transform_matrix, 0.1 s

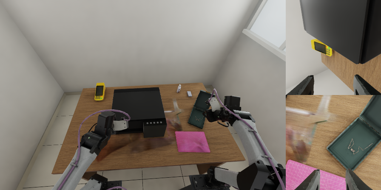R 331 -345 230, 61 15 -77, 24 -97 -1, 26. L 303 239 274, 80 1 -60, -60 0 -80, 41. Camera -80 76 898, 67 -3 -74, -6 -100 -1
right matrix: 0.753 0.236 0.614 0.331 0.179 -0.972 0.154 -0.345 0.633 -0.006 -0.774 0.230; gripper: 0.026
left matrix: 0.010 -0.597 0.802 0.303 -1.000 -0.003 0.011 0.239 -0.004 -0.802 -0.597 0.274; gripper: 0.041

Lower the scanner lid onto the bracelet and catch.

right gripper: 0.027
left matrix: 0.006 -0.599 0.801 0.303 -1.000 0.005 0.012 0.239 -0.011 -0.801 -0.599 0.271; gripper: 0.039
